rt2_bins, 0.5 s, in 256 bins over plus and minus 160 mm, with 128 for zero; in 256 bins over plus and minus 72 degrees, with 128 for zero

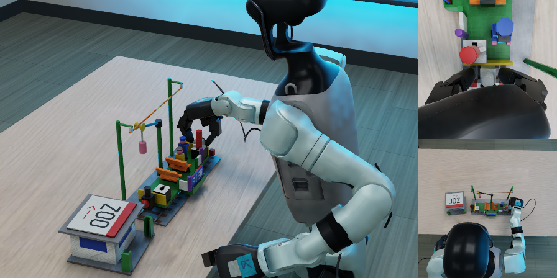R 320 -192 57, -1 18 -98, 100 2 -1, 33, tips -12 61 127, -11 102 125, -47 42 56. L 62 184 58, 36 -74 -57, 90 44 -1, 43, tips 12 55 127, 14 106 131, 46 40 54. Camera -291 1056 861, 37 -79 -50, -91 -42 0

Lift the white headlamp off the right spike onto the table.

0 128 128 128 128 128 128 149 128 128 128 128 128 128 128 128 128 128 128 128 128 128 128 147 128 128 128 128 128 128 128 128 128
